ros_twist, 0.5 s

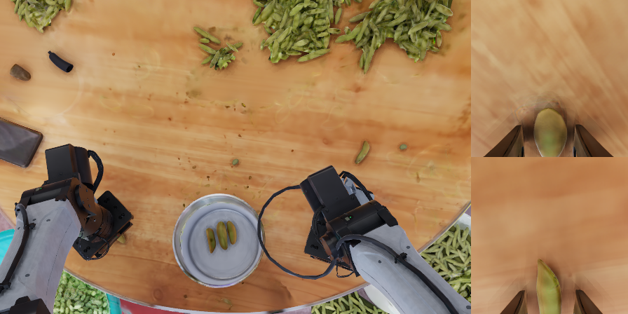R 254 -91 15, -1 0 -100, -31 -95 0, 29. L 274 301 14, -5 0 -100, 73 -69 -3, 32. Camera 192 28 836, 26 6 -96, 2 -100 -6

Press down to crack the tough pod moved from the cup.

right_twist: {linear: {x: 0.000, y: 0.000, z: 0.035}, angular: {x: 0.00, y: 0.00, z: 0.00}}
right_gripper: {position: 0.030}
left_twist: {linear: {x: -0.017, y: 0.006, z: 0.031}, angular: {x: 0.02, y: 0.00, z: 0.05}}
left_gripper: {position: 0.033}
